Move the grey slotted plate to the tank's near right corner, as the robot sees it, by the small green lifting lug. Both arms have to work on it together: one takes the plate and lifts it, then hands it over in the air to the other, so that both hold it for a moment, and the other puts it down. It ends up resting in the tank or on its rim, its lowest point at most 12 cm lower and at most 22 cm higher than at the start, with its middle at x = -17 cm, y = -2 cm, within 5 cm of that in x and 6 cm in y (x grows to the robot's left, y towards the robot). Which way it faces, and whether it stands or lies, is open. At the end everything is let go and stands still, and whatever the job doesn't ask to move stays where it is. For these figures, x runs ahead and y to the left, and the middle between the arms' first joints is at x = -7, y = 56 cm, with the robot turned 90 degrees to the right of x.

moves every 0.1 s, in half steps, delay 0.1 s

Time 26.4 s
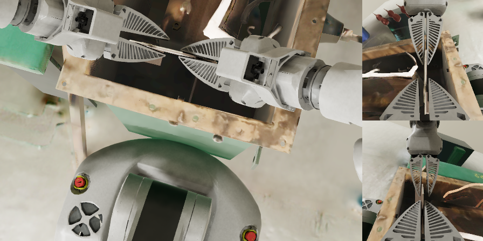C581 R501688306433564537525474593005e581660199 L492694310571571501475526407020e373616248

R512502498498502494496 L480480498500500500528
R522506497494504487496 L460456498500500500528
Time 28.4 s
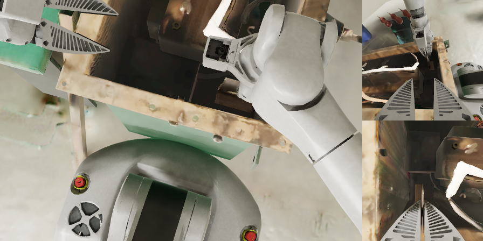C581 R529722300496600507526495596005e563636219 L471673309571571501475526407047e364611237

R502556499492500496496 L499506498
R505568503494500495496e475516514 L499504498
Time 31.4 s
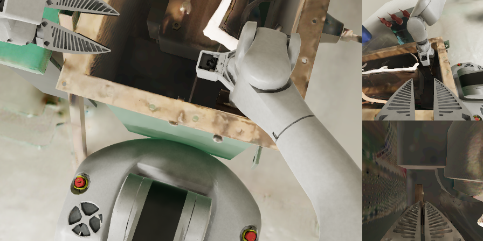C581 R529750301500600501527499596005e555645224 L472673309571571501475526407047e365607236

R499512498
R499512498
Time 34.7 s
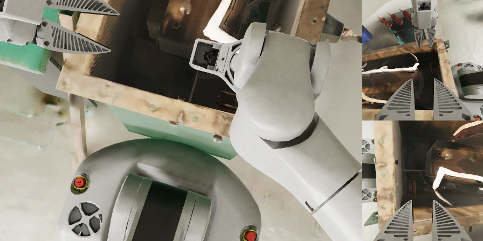C581 R529697299506597522526477594047e563609211 L472673309571571501475526407047e365607236

hold
hold
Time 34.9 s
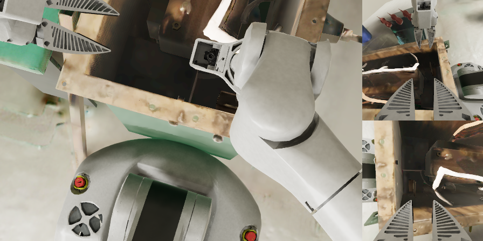C581 R529697299506597522526477594047e563609211 L472673309571571501475526407047e365607236

hold
hold
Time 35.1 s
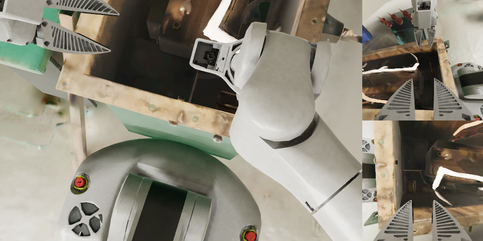C581 R529697299506597522526477594047e563609211 L472673309571571501475526407047e365607236

hold
hold
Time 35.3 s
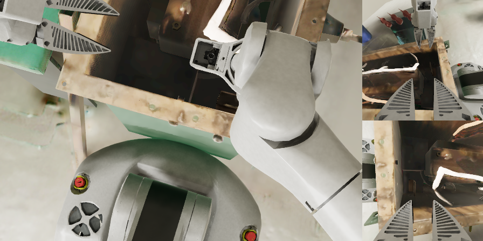C581 R529697299506597522526477594047e563609211 L472673309571571501475526407047e365607236

hold
hold
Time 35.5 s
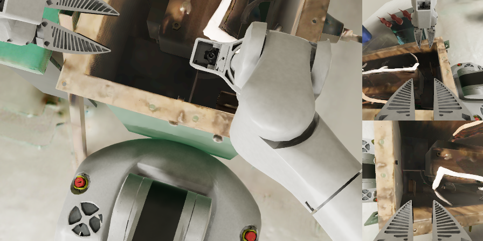C581 R529697299506597522526477594047e563609211 L472673309571571501475526407047e365607236

hold
hold
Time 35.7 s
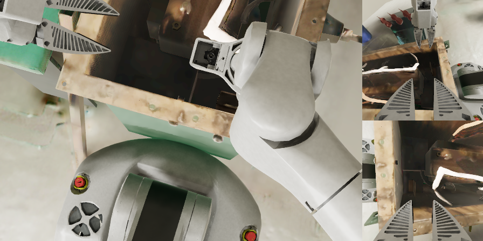C581 R529697299506597522526477594047e563609211 L472673309571571501475526407047e365607236

hold
hold
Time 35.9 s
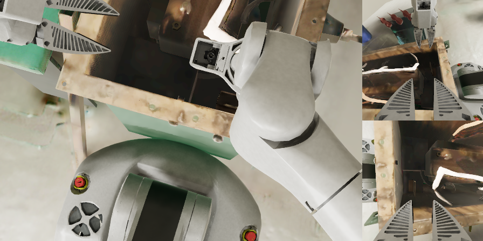C581 R529697299506597522526477594047e563609211 L472673309571571501475526407047e365607236

done
